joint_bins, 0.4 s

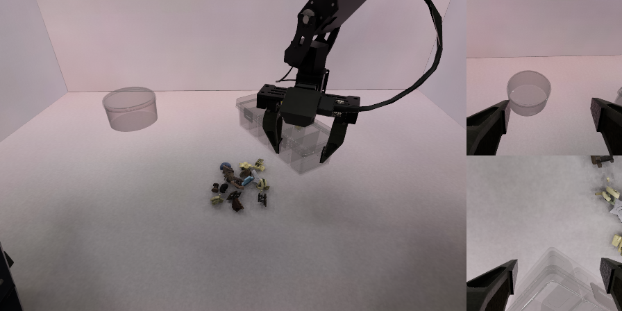R joints 33 18 30 -2 41 -122, 289 -98 70, 0 0 -100, 36 93 0, 69. L joints -5 -55 61 -5 19 0, 270 268 335, 90 -12 -42, -9 -99 9, 69. Camera -101 11 337, 81 1 -59, 1 -100 -1

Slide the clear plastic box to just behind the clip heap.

118 135 115 130 132 110 255 128 128 128 128 128 128 255
